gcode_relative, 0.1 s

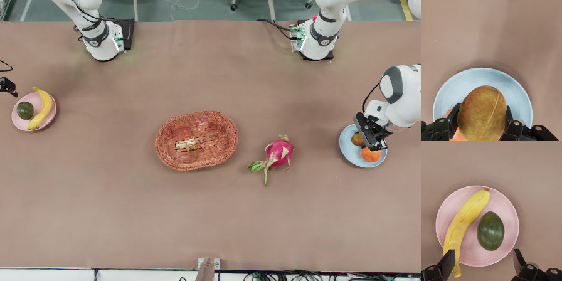R 355 -829 155, 0 0 -100, 28 -96 0, 75. L 518 609 106, 1 0 -100, -96 -27 -1, 54. Camera 868 28 1050, -34 -2 -94, -1 100 -2

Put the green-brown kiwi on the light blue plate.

T1 G91 G1 X5.3 Y10.7 Z-1.3 A1.1 B0.3 C0.0 S44.8
T2 G91 G1 X-0.9 Y-0.5 Z-9.4 A0.0 B0.0 C0.0 S13.7
